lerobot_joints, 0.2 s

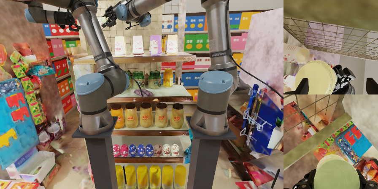R joints -38 -103 -89 -13 112 114, 490 312 218, 24 87 -42, -63 -19 -75, 61. L joints -29 -112 -60 -182 39 76, 493 430 238, 40 -91 -5, 18 3 98, 88. Camera -565 2 112, 93 6 -36, 5 -100 -3
{"right_j1.pos": -38.2, "right_j2.pos": -103.2, "right_j3.pos": -89.3, "right_j4.pos": -13.1, "right_j5.pos": 111.8, "right_j6.pos": 114.3, "right_grip.pos": 69, "left_j1.pos": -29.1, "left_j2.pos": -112.3, "left_j3.pos": -59.9, "left_j4.pos": -182.2, "left_j5.pos": 38.6, "left_j6.pos": 75.6, "left_grip.pos": 100}

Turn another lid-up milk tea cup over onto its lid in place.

{"right_j1.pos": -38.7, "right_j2.pos": -103.9, "right_j3.pos": -84.2, "right_j4.pos": -26.3, "right_j5.pos": 112.4, "right_j6.pos": 102.5, "right_grip.pos": 24, "left_j1.pos": -28.3, "left_j2.pos": -114.4, "left_j3.pos": -57.2, "left_j4.pos": -183.0, "left_j5.pos": 39.3, "left_j6.pos": 75.9, "left_grip.pos": 100}
